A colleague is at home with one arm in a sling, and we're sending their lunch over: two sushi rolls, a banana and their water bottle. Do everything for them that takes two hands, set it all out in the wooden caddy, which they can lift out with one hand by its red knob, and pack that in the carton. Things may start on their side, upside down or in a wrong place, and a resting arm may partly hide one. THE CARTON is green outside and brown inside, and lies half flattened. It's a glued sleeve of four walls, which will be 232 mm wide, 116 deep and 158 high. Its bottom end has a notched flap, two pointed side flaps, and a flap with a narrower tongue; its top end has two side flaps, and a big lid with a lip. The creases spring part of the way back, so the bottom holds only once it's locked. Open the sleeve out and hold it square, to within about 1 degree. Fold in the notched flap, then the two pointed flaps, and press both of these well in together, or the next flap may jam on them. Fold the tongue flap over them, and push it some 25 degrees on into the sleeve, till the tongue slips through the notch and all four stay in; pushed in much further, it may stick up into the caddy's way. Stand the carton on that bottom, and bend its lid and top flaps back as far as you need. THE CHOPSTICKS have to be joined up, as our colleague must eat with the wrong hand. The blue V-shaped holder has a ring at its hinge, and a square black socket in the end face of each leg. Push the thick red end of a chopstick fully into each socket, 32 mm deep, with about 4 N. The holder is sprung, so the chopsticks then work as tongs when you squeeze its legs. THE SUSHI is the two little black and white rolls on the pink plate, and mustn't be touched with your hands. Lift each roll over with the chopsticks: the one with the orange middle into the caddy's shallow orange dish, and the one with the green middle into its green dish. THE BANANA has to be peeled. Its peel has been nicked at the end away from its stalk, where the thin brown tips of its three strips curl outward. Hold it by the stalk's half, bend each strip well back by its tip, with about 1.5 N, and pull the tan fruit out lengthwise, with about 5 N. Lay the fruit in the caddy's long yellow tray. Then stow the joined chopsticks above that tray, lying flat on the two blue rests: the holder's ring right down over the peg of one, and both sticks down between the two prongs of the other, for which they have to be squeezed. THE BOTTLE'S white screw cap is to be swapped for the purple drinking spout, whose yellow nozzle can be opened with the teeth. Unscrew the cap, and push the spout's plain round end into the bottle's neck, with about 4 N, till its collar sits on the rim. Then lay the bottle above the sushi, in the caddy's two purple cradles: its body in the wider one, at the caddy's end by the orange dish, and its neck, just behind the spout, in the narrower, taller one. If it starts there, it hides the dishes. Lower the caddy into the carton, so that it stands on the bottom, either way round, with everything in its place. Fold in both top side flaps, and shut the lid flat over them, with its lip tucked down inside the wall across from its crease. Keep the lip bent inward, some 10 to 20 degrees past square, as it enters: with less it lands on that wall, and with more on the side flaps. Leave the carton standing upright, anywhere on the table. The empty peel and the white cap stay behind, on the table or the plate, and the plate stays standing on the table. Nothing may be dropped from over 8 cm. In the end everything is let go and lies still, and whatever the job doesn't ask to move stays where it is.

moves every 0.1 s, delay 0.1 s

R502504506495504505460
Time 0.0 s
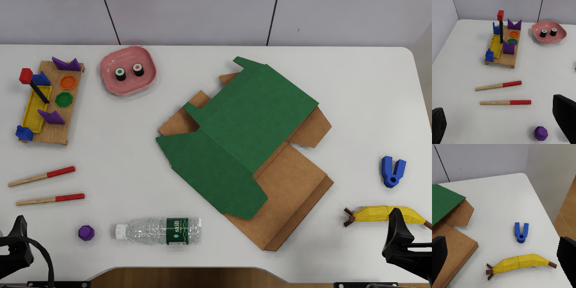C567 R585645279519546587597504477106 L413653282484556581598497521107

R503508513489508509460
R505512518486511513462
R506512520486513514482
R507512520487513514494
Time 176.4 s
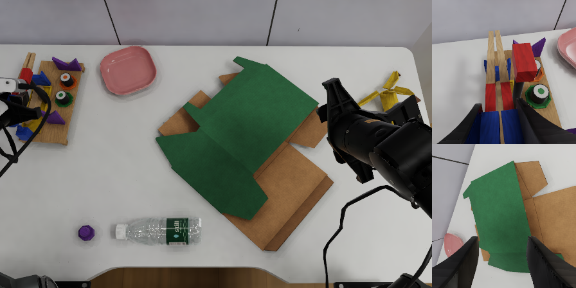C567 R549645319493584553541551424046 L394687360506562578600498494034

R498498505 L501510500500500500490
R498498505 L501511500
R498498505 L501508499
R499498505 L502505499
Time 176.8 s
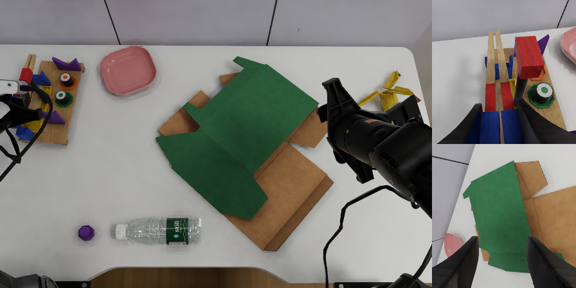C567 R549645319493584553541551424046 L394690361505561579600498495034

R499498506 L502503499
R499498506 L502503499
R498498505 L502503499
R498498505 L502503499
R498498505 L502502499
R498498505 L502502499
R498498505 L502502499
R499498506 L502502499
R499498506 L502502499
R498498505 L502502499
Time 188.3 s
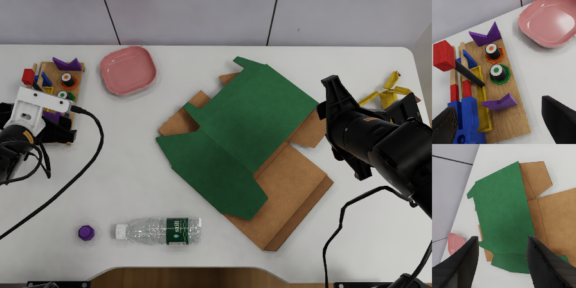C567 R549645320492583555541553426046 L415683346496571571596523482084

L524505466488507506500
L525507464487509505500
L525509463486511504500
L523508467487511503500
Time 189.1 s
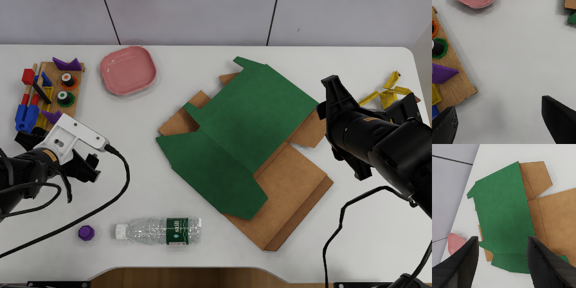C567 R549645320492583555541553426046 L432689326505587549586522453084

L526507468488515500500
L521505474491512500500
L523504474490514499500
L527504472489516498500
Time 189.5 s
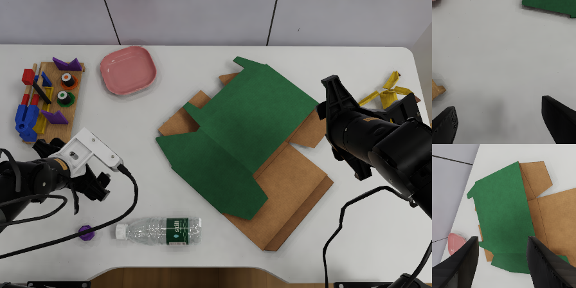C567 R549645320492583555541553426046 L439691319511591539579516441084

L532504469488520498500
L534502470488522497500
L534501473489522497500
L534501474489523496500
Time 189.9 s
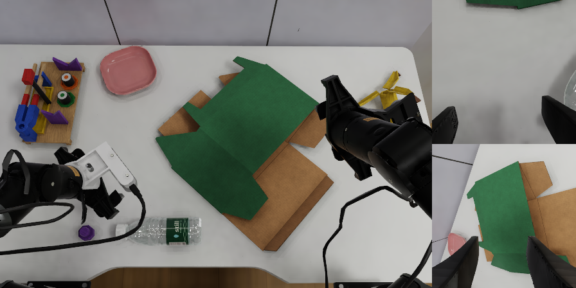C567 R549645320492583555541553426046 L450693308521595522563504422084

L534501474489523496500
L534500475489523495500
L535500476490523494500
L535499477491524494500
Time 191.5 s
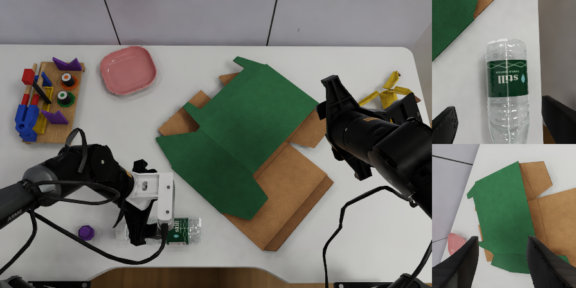C567 R549645320492583555541553426046 L476694292537592483507479402084

L505496493497504498500
L503496494498503498500
L502496495498502499500
L501496495
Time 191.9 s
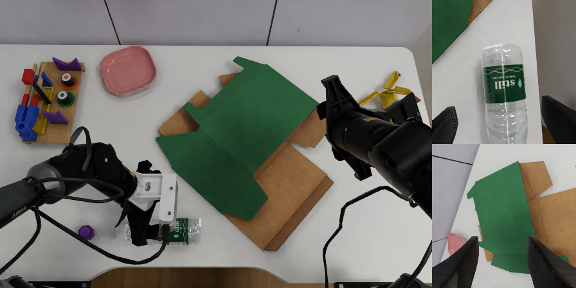C567 R549645320492583555541553426046 L477694291537591481504478402084

L501496495
L501496495
L501496495
L501496495
L501497496
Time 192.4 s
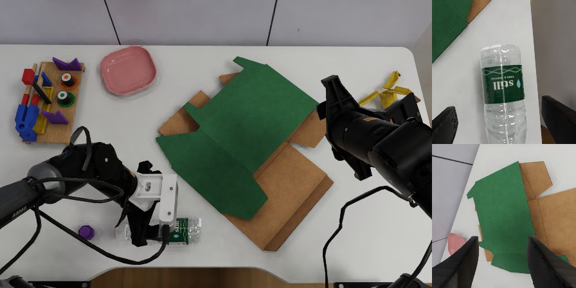C567 R549645320492583555541553426046 L477694291537591480503477403084

L501498498
L501498499
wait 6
L505509498
L509519496
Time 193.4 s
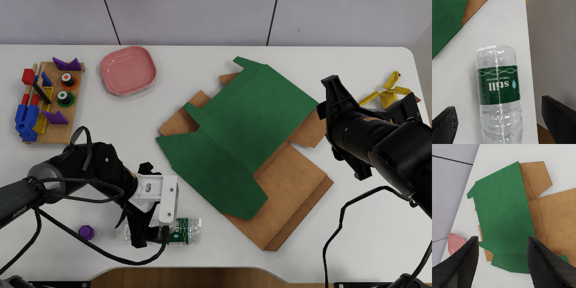C567 R549645320492583555541553426046 L478693290538590479502476403084

L511528495500499499500
L510532495
L506526496
L505522496499499501500
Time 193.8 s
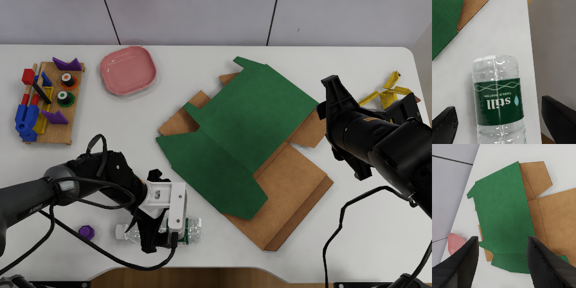C567 R549645320492583555541553426046 L482700288539589479502476403084

L503520497
L502519497
L501518497
L500515497
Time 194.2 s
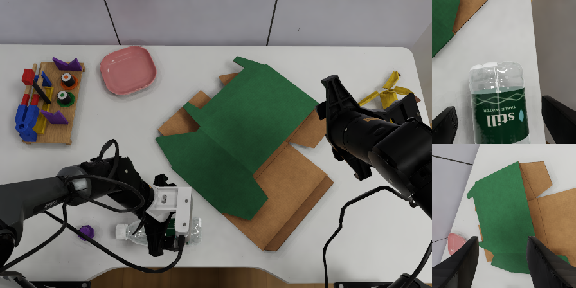C567 R549645320492583555541553426046 L484704287540589478502475403084

L499514497
L499513497
L499514496
L499515496
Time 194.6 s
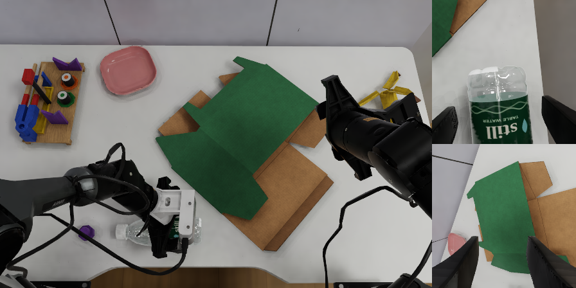C567 R549645320492583555541553426046 L485707287540589478502475403084

L498512497
L496509498
L495507498
L495507498500500502460
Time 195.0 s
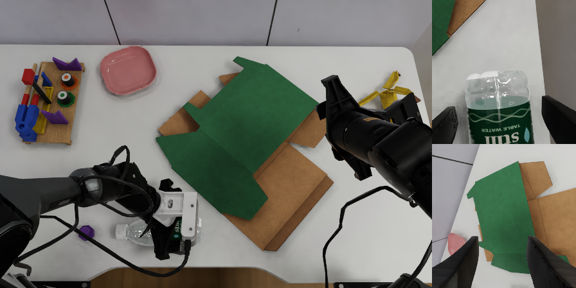C567 R549645320492583555541553426046 L486708286540589478502475403084

L495507498500500502460
L495507498500500502460
L495507498499500502460
L494507498499500502460
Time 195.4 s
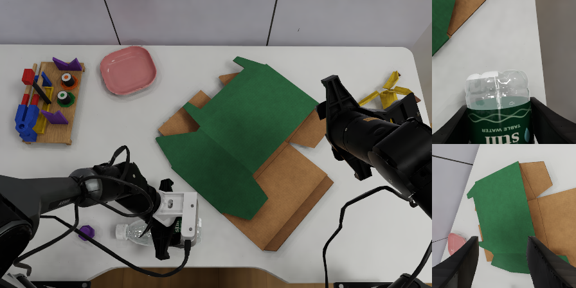C567 R549645320492583555541553426046 L486708286540589478502475403056

L494507498500500502460
L494507498
L495507498
L495507498
L494507498
L494507498
L494507498
L494507498
L494507498
L495507498
L495496500499499502490
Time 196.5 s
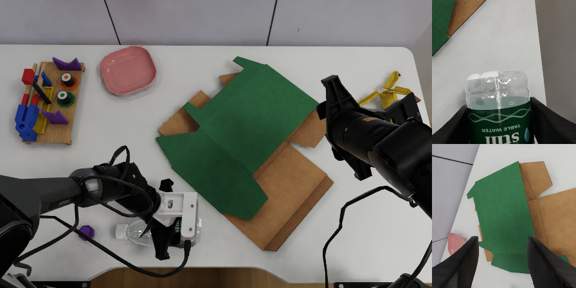C567 R549645320492583555541553426046 L486708286540589478502475403056

L495485500498498502490
L495481507494491501490
L497479514491486500490
R485501497501495497500 L500482518490483499490
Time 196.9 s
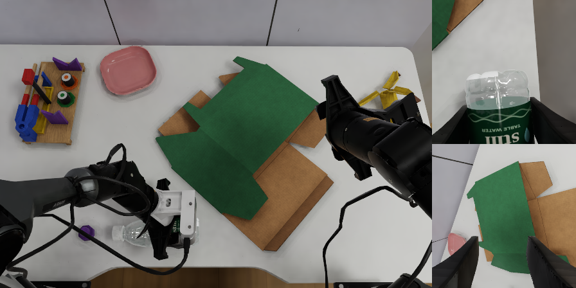C567 R549645320492583555541553426046 L485705287540588476509470405056

R470502495503491495500 L500486518491484500490
R461502494504488494500 L500488516492486500490
R459502494504488493500 L499490515491486500490
R458501494505488493500 L499491515491486500490
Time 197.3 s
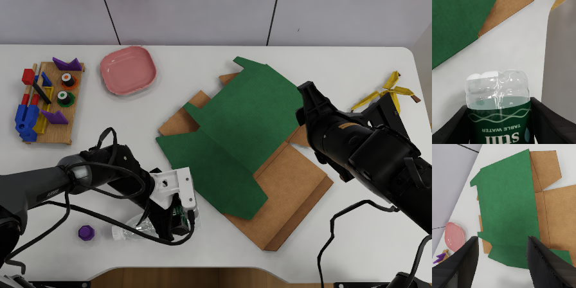C567 R540645319490582557551553432046 L486701293545586476524463411056

R459502493505488493500 L499493514491486500490
R460502493505488493500 L499493514490486500490
R460502493505488492500 L499492514490486499490
R460502493505488492500 L500492515490485499490
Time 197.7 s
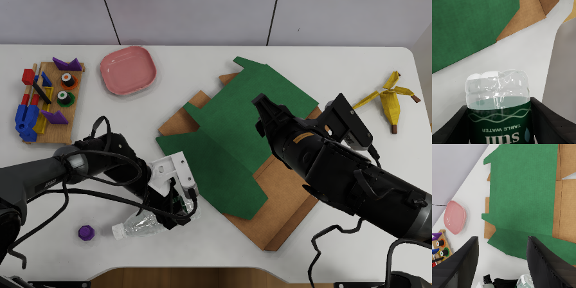C567 R524646317487579560566552446046 L485699298549584475539454420056

R460502493505488492500 L501491515490485499490
R460502493504488492500 L501491515490485499490
R460502493504488493500 L501491515490485499490
R460502493505487492500 L501491515490485499490
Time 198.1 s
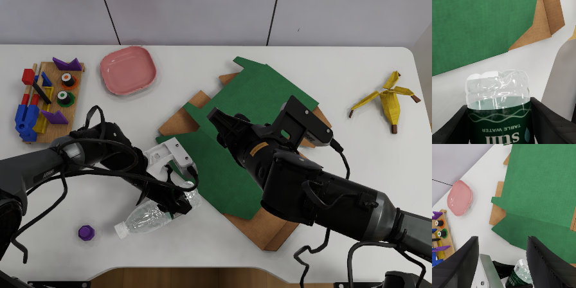C567 R511647315484578561576549457046 L485697303552582476550447431056

R459502493506487492500 L501491516490485499490
R459502493506487492500 L501491515490485499490
R474501495504491494500 L500490518489483499490
R489500497502496496500 L500490520488481499490
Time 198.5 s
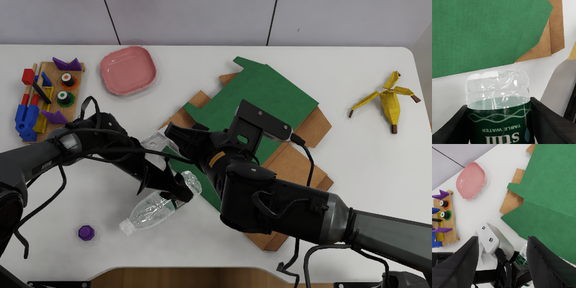C567 R496648313481575563585545473046 L486695308557579477561441448056

R499499499 L500489522487479499490
L501488522486478499490
L501488522486478499490
R502499499 L500488522486478498490
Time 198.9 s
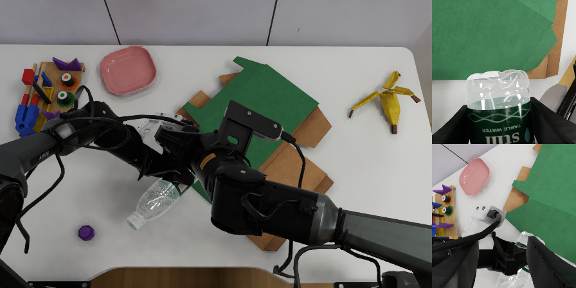C567 R496648313480575563586544474046 L486693316562576481571435472056

L500488522486478498490
L500488522486478498490
L500487523486478499490
L500487523486478499490
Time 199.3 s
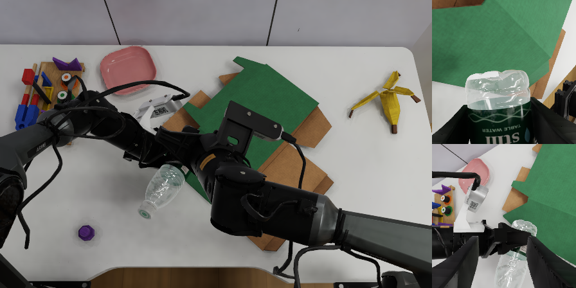C567 R496648313481575563586544474046 L485690324567573486574433500056

L499488523486478499490
L499488522486478498490
L499488523486478498490
L499488523486478498490
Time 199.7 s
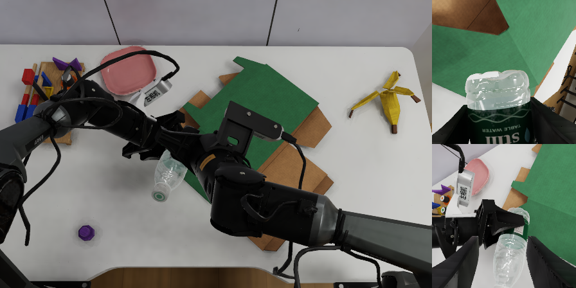C567 R496648313481575563586544474046 L485688330569572491571434524056

L499488523486478499490
L499488523486478499490
L499488522488479499490
L498490520490482499490
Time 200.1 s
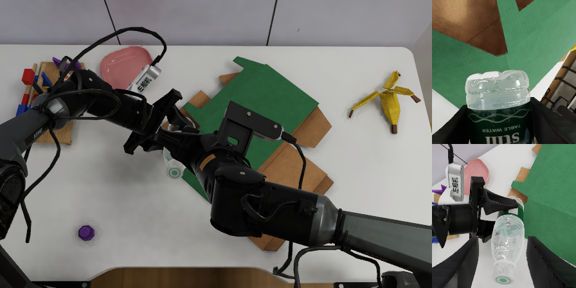C567 R496648313481575563586544474046 L484685338571570498560440553056

L498492518492485500490
L498494514495490500490
L497495513496491500490
L496496513497491501490
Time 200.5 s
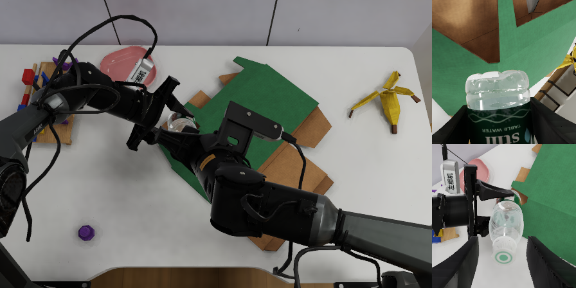C567 R496648313481575563586544474046 L485684341572570501553445565056

L496495514496490501490
L496495515496490501490
L496495515496490501490
L496497512498493501490
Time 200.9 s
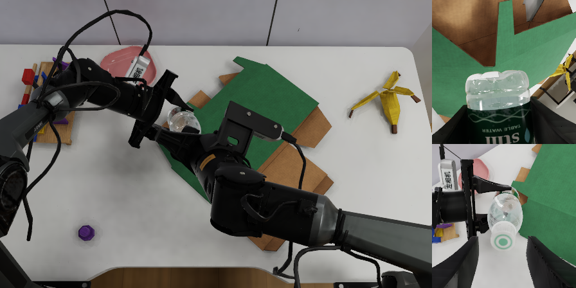C567 R496648313481575563586544474046 L484683344572570504546449572056

L496498509500496501490
L496498507
L496498507
L496498507
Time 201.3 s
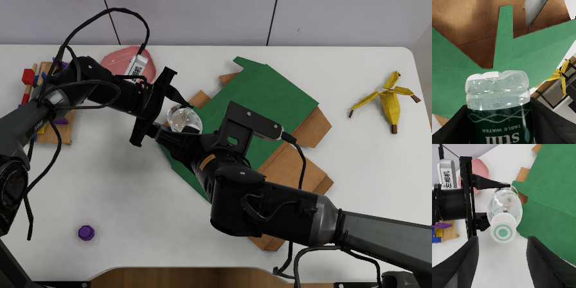C567 R496648313481575563586544474046 L484682345572570505543450575056

L496498506
L496498506
L496499506
L496498506
L496499506
L496499506
L496498506
L496498506
L496499506
L496498506
L496498506
L496499506
L496499506
L496498506
L496498506
L496499506
L496499506
L496498506
L496498506
L496499506
L495498508502498502490
L493498510503498502490
L493498510503498502490
L494498508503498502490
L497498505502499501490
L498498503501500501490
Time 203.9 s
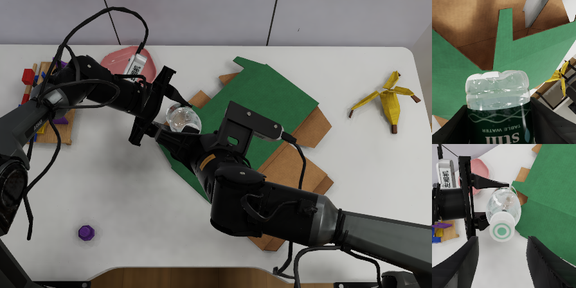C567 R496648313481575563586544474046 L484682346571570505543450575056

L498498503
L497498504
L497498504
L497498504
L497498504
L497498504
L497498504
L497498504
L498498504
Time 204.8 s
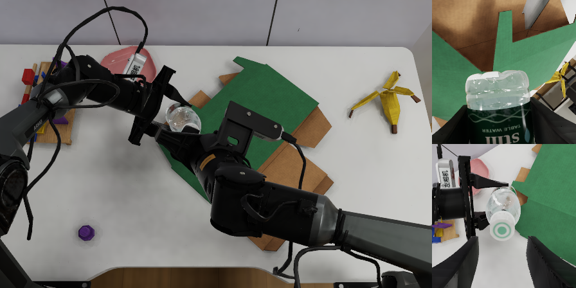C567 R496648313481575563586544474046 L483683346571571506543450575056

L499498503
hold
hold
hold
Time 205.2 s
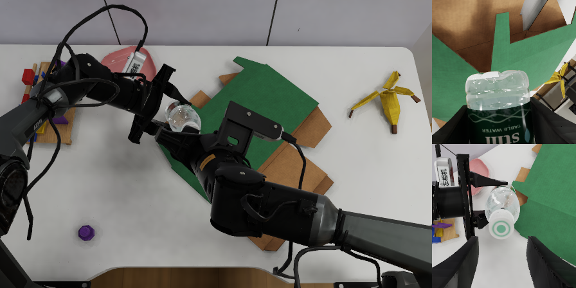C567 R496648313481575563586543474046 L483682347570571506543450575056

hold
R496507507
R494512512499502499500
R493515514
R493515514
R494514512
R495511511
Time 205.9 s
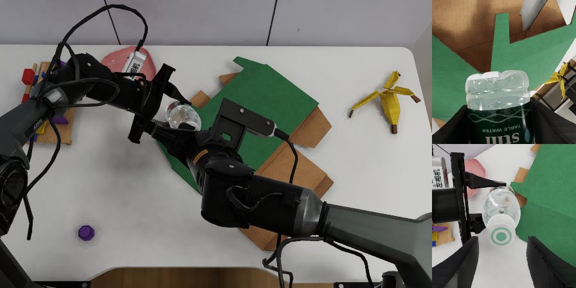C567 R494652317483576563587541473046 L483682347570571507543450575056

R496509509499501501500
R497509508
R497509508
R496509507
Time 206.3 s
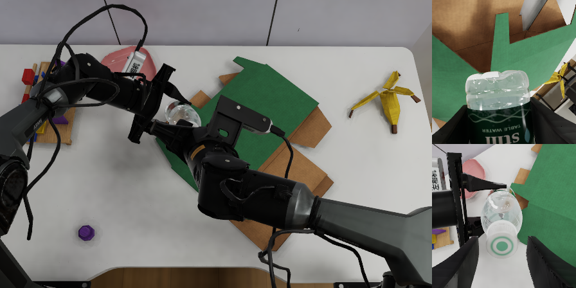C567 R493654319484576563587541472046 L483682347570571507543450575056

R496509507
R497507506
R498505505
R498503504
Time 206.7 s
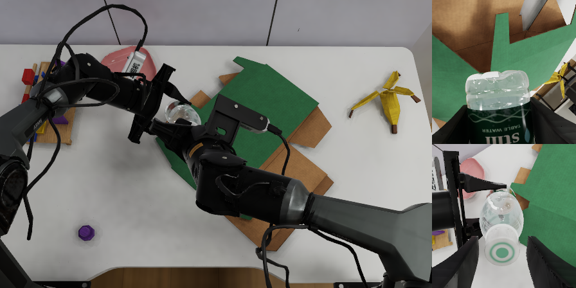C567 R493656320484577562587541472046 L483682347570571507543450575056

R498503503500501500460
R498503502500501500460
R499503502500501500469
R500503502500501501472
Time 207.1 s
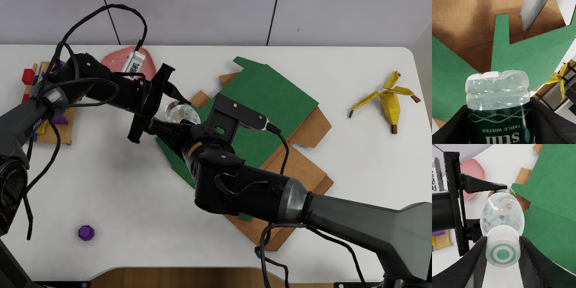C567 R492656321484576562587541472030 L483682347570571507543450575056

R501503502500501501472
R500504502500501500472
R500504501
R500503502
R501504502
R501504502
R500504502
R500504502
R500503502
R500503502
R500504501
R500504502
R501504502
R501503502
R500503502
R500504501
R500504502
R501504502
R501503502
R500504502
R500504501
R500503501
R501504502
R501504502
R501504502
R500503502
R500504502
R500504502504485487490
R500504501509470473490
R500503501513457462490
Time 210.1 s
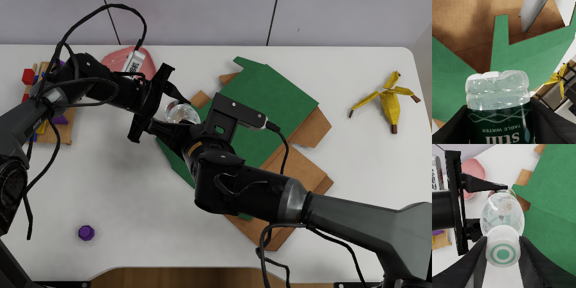C567 R492656321484576563590537478030 L483682347570571507543450575056

R500503501514452457490
R501504501515451456490
R501503501515451456490
R501503501514452457490
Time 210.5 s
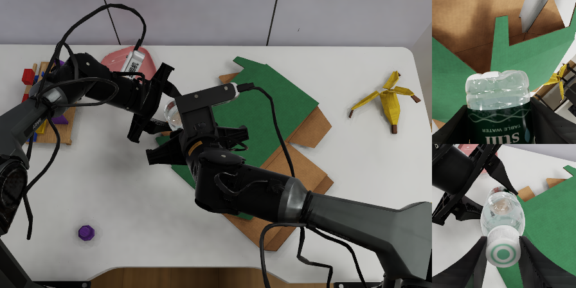C567 R492655323484573566592486538030 L483682347570571507543450575056

R501503501514452457490
R501503501514453458490
R501503501514453458490
R501504501514453458490 L502499498
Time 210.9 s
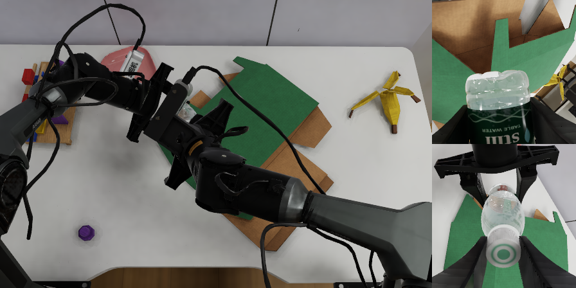C567 R490653323481571568543444571030 L482682348570571508543450575056

R500504501514452458490 L502499497
R500505501514453457490 L503499496
R500505501514453458490 L502499497
R500505502513453458490 L502499497
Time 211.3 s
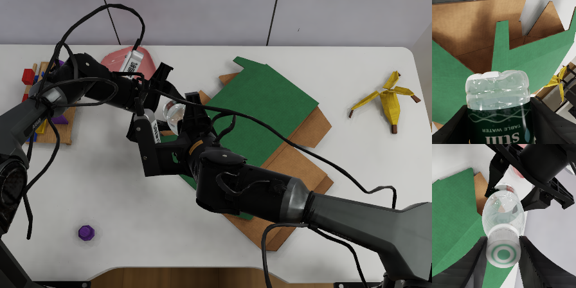C567 R488653323477570567472429564030 L482683348570571508543450575056

R500505502513453458490 L502499497
R500505502514453458490 L502499497
R500505502514454458490 L502499497
R503496493509469472490 L502498497
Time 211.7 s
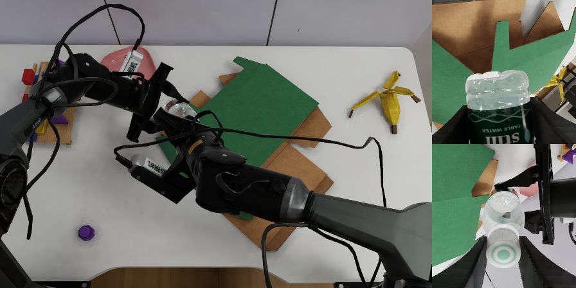C567 R487653322474571565422445529030 L482683348570571508543450575056

R506487485504484485490 L502499497
R509478479500496495490 L501499498
R510472475
R507480482
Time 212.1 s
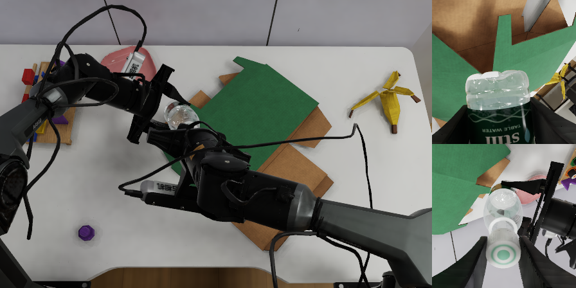C567 R488649317474572565408461507030 L483683346570571506543451575056

R504492490 L500499503
R501499496 L500499503
R500502497 L500499503
R500501497 L500499503
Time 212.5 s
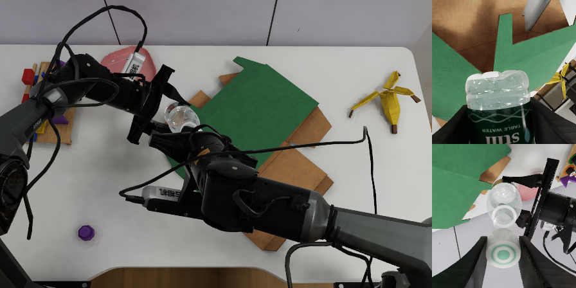C567 R490645314475572565408461508030 L483683346570571506544451575056

R500501497 L499499503
R500501497 L499499503
R500501497 L499499503
R500501497 L499499503
R500501498 L499499503
L500499503
L499499502
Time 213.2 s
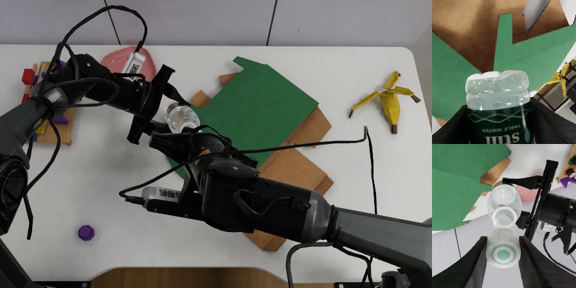C567 R490645314474573564409460508030 L483683346570571506544451575056

L500499502
L500499502
L499499502
L499499502
L500499502
L500499502
L499499502
L499499502
L500499502
L499499502
L499499502
L500499502
L500499502
R501514492495503500490 L499499502
R502527484490506499490 L499499502
R502533480488508499490 L499499502
R502538478486508498490 L499499502
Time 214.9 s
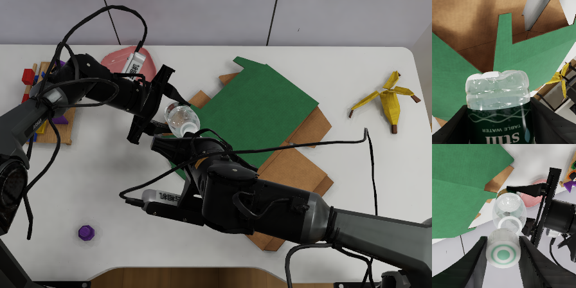C567 R490650311477577559410460516030 L483683346570571506544451575056

R502542477485509498490 L500499502
R503540478486508497490 L500500502
R503540477486508497490
R502541476485508497490
